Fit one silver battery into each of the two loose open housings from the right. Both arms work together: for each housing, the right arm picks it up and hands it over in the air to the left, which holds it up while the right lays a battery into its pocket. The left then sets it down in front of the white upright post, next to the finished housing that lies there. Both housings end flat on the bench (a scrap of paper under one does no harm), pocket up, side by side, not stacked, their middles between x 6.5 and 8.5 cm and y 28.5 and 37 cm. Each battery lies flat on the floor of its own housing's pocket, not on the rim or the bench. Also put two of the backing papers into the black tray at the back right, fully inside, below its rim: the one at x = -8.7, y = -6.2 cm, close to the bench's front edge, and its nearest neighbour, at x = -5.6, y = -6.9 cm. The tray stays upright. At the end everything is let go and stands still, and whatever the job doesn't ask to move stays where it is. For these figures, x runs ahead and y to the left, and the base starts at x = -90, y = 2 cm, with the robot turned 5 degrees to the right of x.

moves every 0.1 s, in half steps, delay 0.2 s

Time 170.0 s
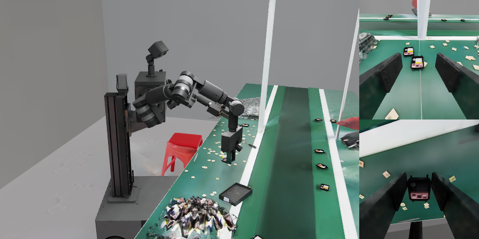C520 R566688616500600501446501416037e508579601 L592687781585542469465500406052e501677864 E479547

hold
hold
L498502488501502502500e504504492
L492512456501508504500e506516470
L483520413501516504500e507532442
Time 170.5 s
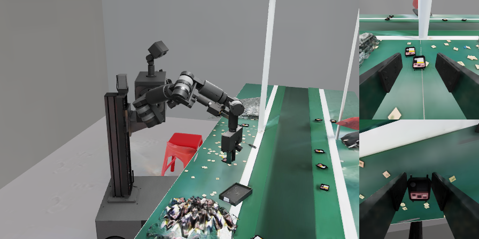C520 R566688616500600501446501416037e508579601 L592687781585542469465500406052e501677863 E479547

L471522374499524504500e507542414
L459516347500528506500e504544394
L448504327499532504500e502538376
L439484314496536501500e497528369
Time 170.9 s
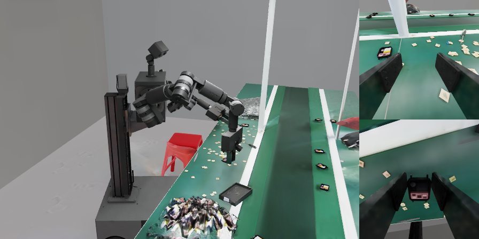C520 R566688616500600501446501416037e508579601 L588691761579545458453501412052e502683850 E479547

L434470324496534499500e492516371
L434454335495532498500e489504376
L440450364497528497500e490496395
L451454399497520497500e491492422
